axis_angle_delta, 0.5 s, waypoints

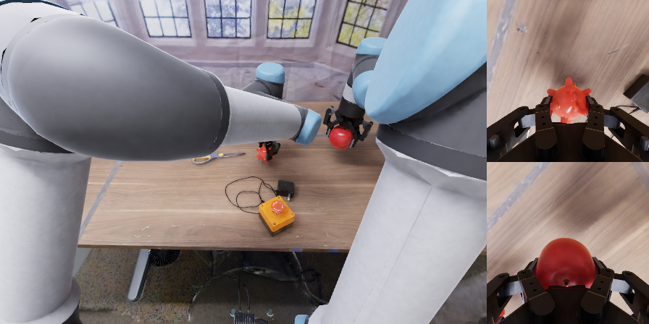R 615 -299 122, 0 0 -100, -67 -74 0, 70. L 617 -53 63, 0 0 -100, -90 -44 0, 43. Camera 41 8 630, 68 2 -73, 1 -100 -2

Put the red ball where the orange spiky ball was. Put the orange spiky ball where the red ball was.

right position: 0.1 0.0 -0.1; gripper: 3.0
left position: -0.1 -0.4 -2.2; rotation: -0.78 0.30 0.55 0.1; gripper: 0.3
